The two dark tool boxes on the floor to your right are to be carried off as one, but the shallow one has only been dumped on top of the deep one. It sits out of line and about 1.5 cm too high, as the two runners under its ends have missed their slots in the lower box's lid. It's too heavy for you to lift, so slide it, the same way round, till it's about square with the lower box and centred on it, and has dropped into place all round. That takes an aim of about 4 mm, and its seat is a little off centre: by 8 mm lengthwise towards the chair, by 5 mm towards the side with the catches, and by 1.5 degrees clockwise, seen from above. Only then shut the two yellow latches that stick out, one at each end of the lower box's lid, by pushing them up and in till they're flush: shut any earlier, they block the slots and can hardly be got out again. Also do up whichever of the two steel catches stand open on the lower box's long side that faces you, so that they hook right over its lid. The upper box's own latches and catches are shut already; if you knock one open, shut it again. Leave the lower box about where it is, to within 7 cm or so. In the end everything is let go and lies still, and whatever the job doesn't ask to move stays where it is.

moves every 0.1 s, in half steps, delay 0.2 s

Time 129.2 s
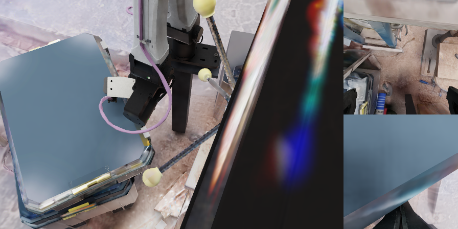C562 R473677355460586532499464593000 L616586279490588454403502525089

R380462374460502547500
R386462377458502548500
R391464383456502550500
R395464388458502550500
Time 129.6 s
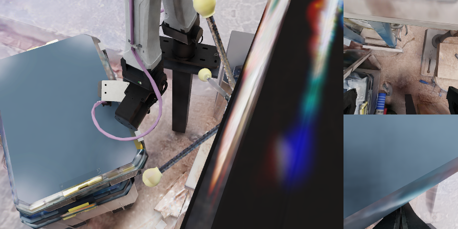C562 R470677353461586534499463593000 L616586279490588454403502525089

R397464388458502548500
R397464388458502548500
R397464388458502548500
R397464388458502548500
R390464381456502550500
R385462371454502550500
R378462364454502550500
R371462357452502552500
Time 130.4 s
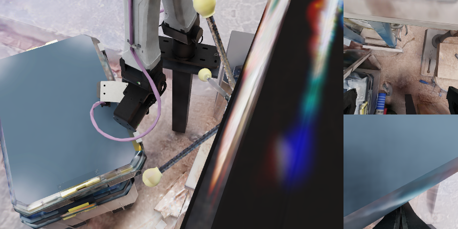C562 R470676352461586534499463593000 L616586279490588454403502525089

R367462353450502553500
R367460351450502553500
R381462368454502550500
R405466399465502541500
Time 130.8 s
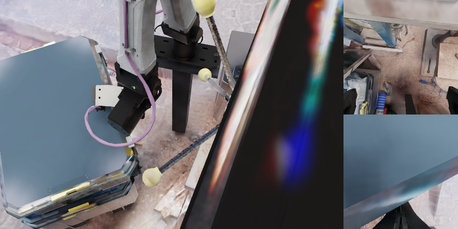C562 R465676347459585532500465594000 L616586279490588454403502525089

R417468420470502538500
R420468421470502536500
R420468421470502536500
R420468421470502536500
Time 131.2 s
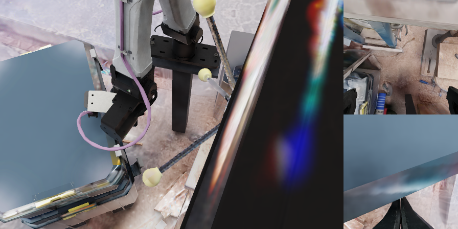C562 R462676342456585527501470595000 L616586279490588454403502525089

R420468421470504536500
R420468421470504536500
R411462428473504542500
R402458438475504545500
R394454445478506549500
R387450452480506553500
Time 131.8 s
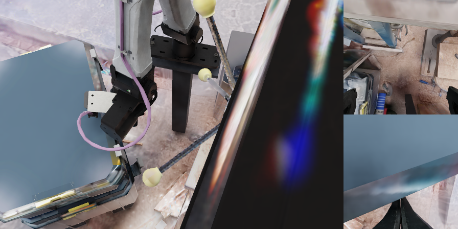C562 R462676342456585527500469595000 L616586279490588454403502525089

R389450449481508555500
R393452447478508553500
R398452438476506553500
R399452434474506552500
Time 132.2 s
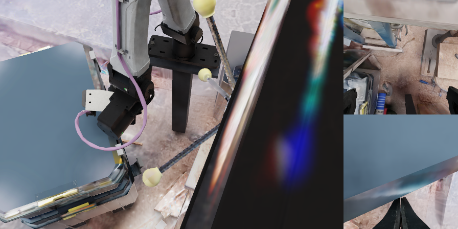C562 R460676344455584529499467594000 L616586279490588454403502525089

R399452434474506552500
R399452434472506554500
R399452434472508554500
R399452436472508554500
R425462451479506541500
R454474467486504530500
R482486484492502517500
R512500502499500504500
R519484494501494494500
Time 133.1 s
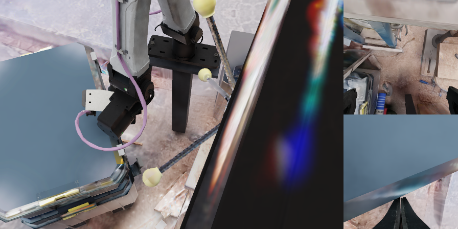C562 R460676344455584530499466594000 L616586279490588454403502525089

R526470481504488483500
R521446455505482473500
R518434435508474465500
R515430407510462452500
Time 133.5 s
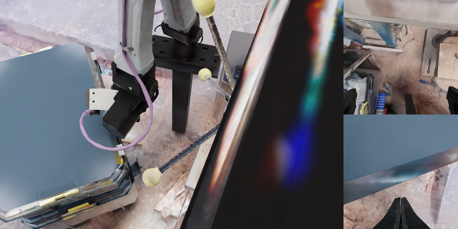C562 R463673344456585530495465593000 L616586279490588454403502525089

R519430393513450442500
R512448368512440434500
R508470356511434428500
R504500350507428429500
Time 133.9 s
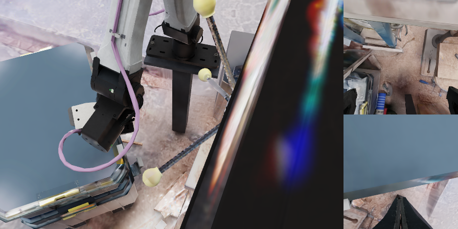C562 R461661325467592523473468591000 L616586279490588454403502525089

R499512349504424433500
R494536352503418441500
R490556352506410449500
R488602387520404465500
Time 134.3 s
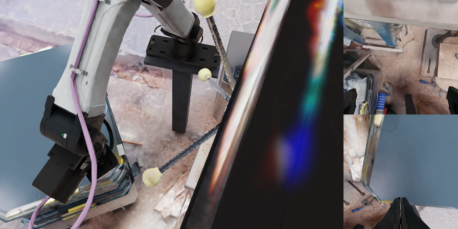C562 R457659297488598516436480575000 L616586279490588454403502525089

R490636417532400482500
R491656463545406503500
R479662491551412522500
R461640509549426536500
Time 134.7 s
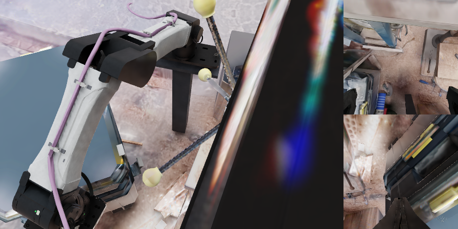C562 R453675276493598520409486538000 L616586279490588454403502525089

R445622509542436545500
R436594502530448549500
R435576496522456548500
R440560489516464546500
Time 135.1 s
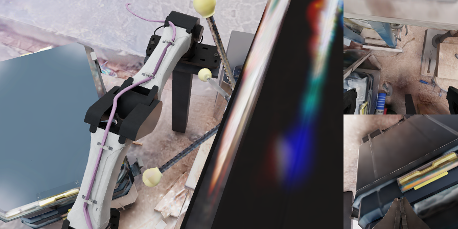C562 R451699277470588537405468497000 L616586279490588454403502525089

R444554485512468545500
R454544484509474537500
R462534487508480531500
R468524488505484526500
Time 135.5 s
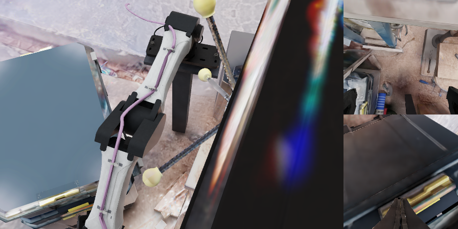C562 R444709278447576537415452477000 L616586279490588454403502525089

R474518489503488522500
R480512500504490520500
R483512508504494518500
R484510518506496517500
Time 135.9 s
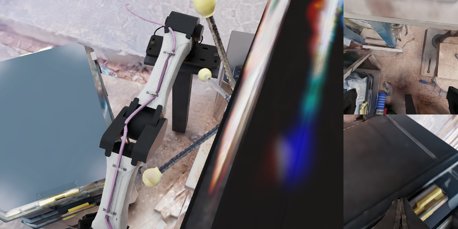C562 R440711276436568535423443470000 L616586279490588454403502525089

R484500520508496517500
R480484521511498521500
R475464525515498524500
R471450530517500526500
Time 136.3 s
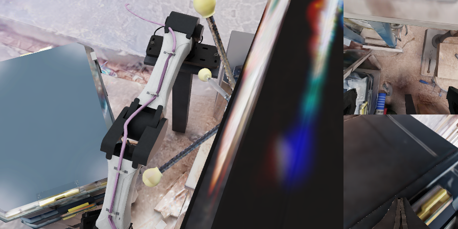C562 R440713279431563536428440466000 L616586279490588454403502525089

R468442538522502528500
R467434542524504527500
R465428547525504525500
R466422551525504523500
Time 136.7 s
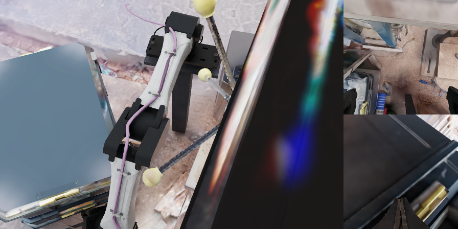C562 R439710281425555537434436462000 L616586279490588454403502525089

R466418551525504521500
R464428549527504519500
R464440549528504517500
R464452549528504515500
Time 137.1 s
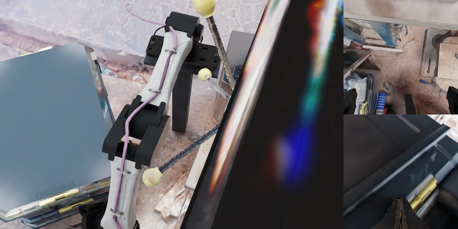C562 R439705282422549539438432461000 L616586279490588454403502525089

R466456549528502513500
R466458549530502510500
R466458551530502510500
R466460549530502510500
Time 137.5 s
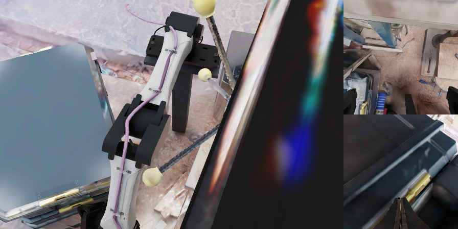C562 R438703282421548539439431461000 L616586279490588454403502525089

R466460549530502510500
R481476525519502506500
R498492500508500503500
R505500489503502492500
R516522480494504481500
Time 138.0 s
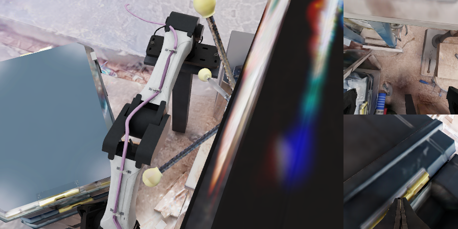C562 R438702282421547539439431460000 L616586279490588454403502525089

R519528494493508463500
R522528501496508450500
R527516503496508436500
R527492493489506429500
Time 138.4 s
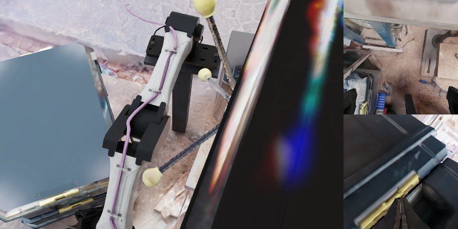C562 R439701279426554539433435464000 L616586279490588454403502525089

R530460480480504418500
R536436469471500411500
R556420463462488406500
R574418465456480403500
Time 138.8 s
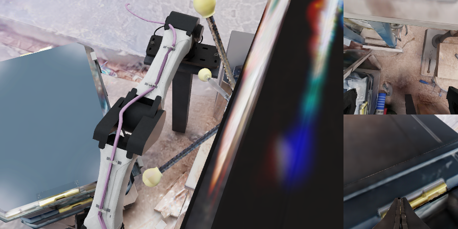C562 R444702280449577540414460468000 L616586279490588454403502525089

R600408474446464404500
R612396474432454410500
R619384499424444425500
R614374506416438442500
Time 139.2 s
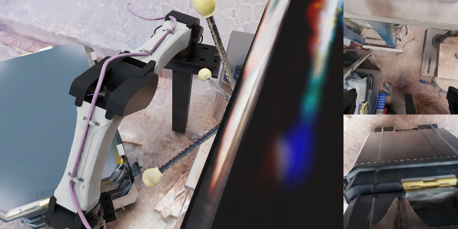C562 R454688281487596524406496465000 L616586279490588454403502525089

R601392536417434464500
R587410554417432480500
R570460580425434499500
R553498588431438515500
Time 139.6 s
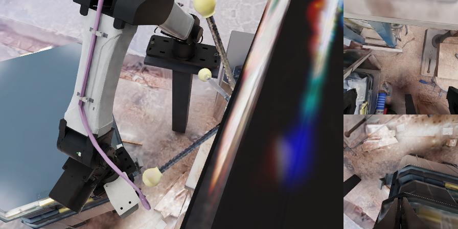C562 R474671295514599496420509441000 L616586279490588454403502525089

R535548584445444527500
R519576574454448536500
R498602549463456543500
R480614533472460550500
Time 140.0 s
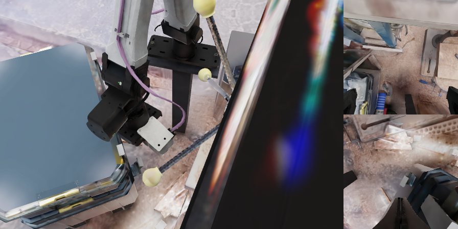C562 R487674320516597481439494421000 L616586279490588454403502525089

R458626499479470555500
R440626471479476559500
R427606434473482558500
R423586417468488552500
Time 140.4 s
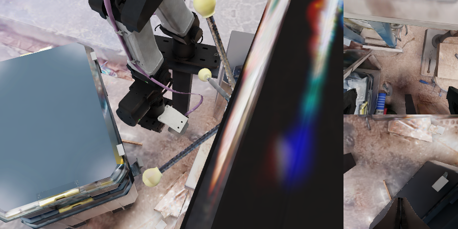C562 R492696337506599485456489411000 L616586279490588454403502525089

R424564407465492547500
R438556419468496538500
R456544441477496529500
R466536452481496523500
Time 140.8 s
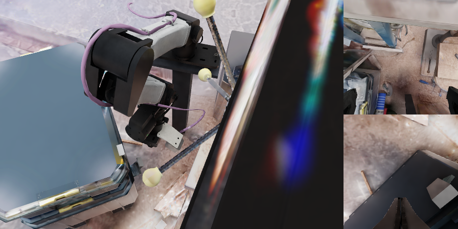C562 R484713330486597478466475410000 L616586279490588454403502525089

R473522459484498518500
R478518466486498514500
R485516474489498511500
R487518477491498509500
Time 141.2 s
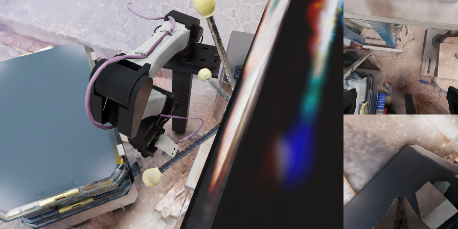C562 R479719325477593472469466411000 L616586279490588454403502525089

R485504480489498509500
R486490484489498509500
R482478484485498510500
R478474485481498512500
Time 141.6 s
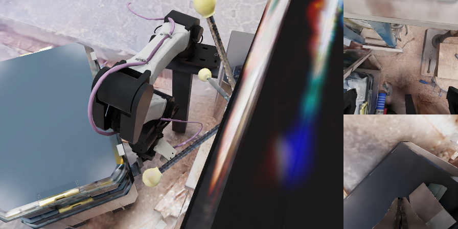C562 R478721323473592470471463412000 L616586279490588454403502525089

R467470478476498517500
R458466473472498520500
R449466464471500524500
R444464457471502524500
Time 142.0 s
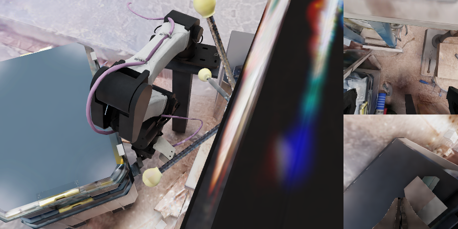C562 R476718323469589466473458413000 L616586279490588454403502525089

R437460447471504526500
R430456440469504526500
R441460443473504524500
R453464445474502519500
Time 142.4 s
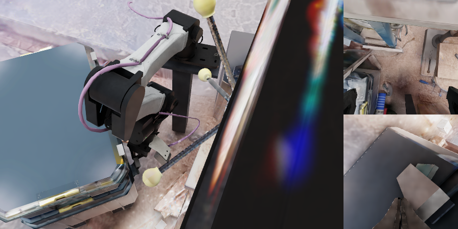C562 R471717323463586463475453415000 L616586279490588454403502525089

R463464446474498517500
R465466448474498515500
R465466446474498515500
R467466446474498515500
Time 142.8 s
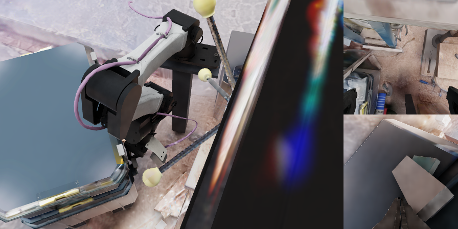C562 R469716322461584463475452416000 L616586279490588454403502525089

R470466449476498515500
R470466449475500513500
R488480471485500508500
R507492493494500503500
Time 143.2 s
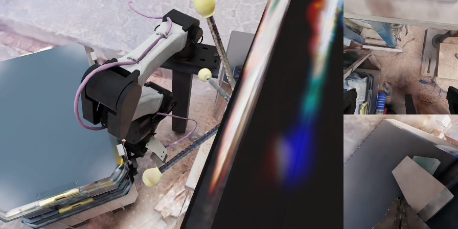C562 R469716322461584463476452416000 L616586279490588454403502525089

R524490511504502498500
R536488528513506490500
R547472551524512483500
R551460570533518476500
R551440606549530470500
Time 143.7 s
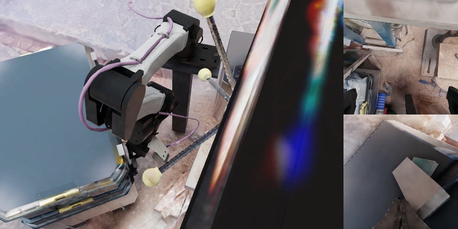C562 R471715322461585465475453415000 L616586279490588454403502525089

R553430638562536464500
R541412666566548460500
R529402686569556457500
R510402698561566454500
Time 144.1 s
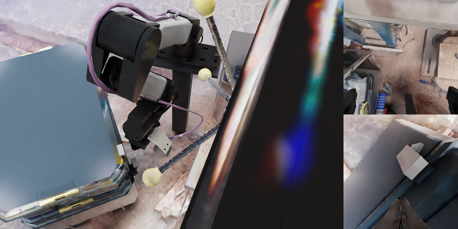C562 R473700327465591478463465414000 L616586279490588454403502525089

R506404699554568451500
R495406690540570451500
R495410668526566450500
R495420656510562452500
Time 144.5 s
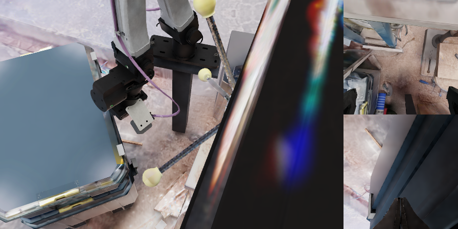C562 R462681347471596502430480432000 L616586279490588454403502525089

R494424644496560454500
R486432635481560460500
R477438624470558467500
R466458613458558473500
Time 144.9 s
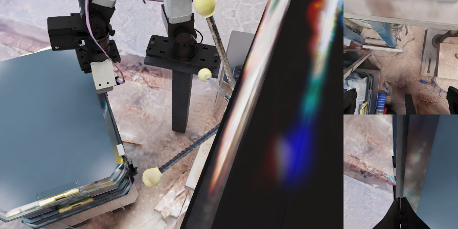C562 R448665373483598513406487467000 L616586279490588454403502525089

R458478604448560474500
R444510588435562476500
R430530573423566481500
R419564542413568483500
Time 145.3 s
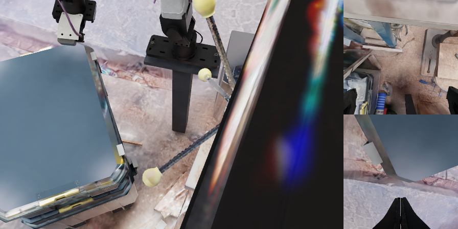C562 R433656398487599502401487506000 L616586279490588454403502525089

R415588517407572483500
R417614482405572480500
R423626461403572478500
R430636442404568476500
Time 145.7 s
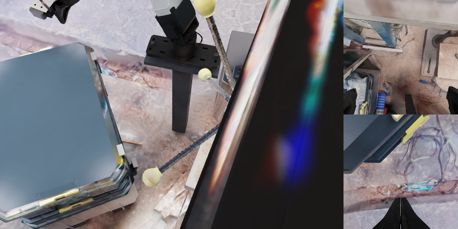C562 R415666415484595474410496543000 L616586279490588454403502525089

R440638435404568476500
R453628429410562475500
R461616432415556478500
R472588439425546481500
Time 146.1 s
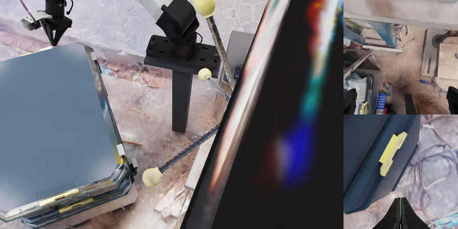C562 R401691412477581445427523564000 L616586279490588454403502525089

R479568442434538484500
R490542449444528485500
R496526454452522486500
R503518459458516487500
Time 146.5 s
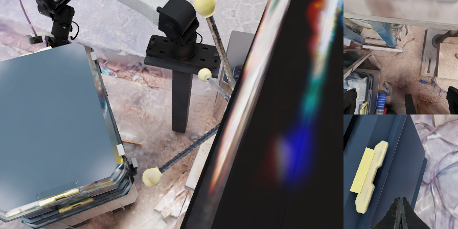C562 R395708406468564431443545569000 L616586279490588454403502525089

R509518459462512487500
R515514456468508488500
R522510451472506487500
R528502448476504487500
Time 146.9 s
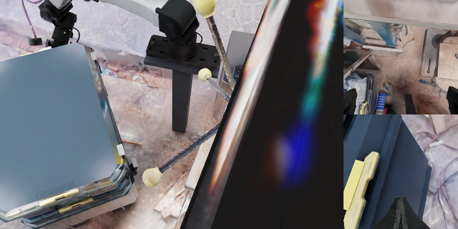C562 R392711405463556426448553567000 L616586279490588454403502525089

R530496446478502487500
R522476449478502489500
R508452455479502495500
R503434457479500497500
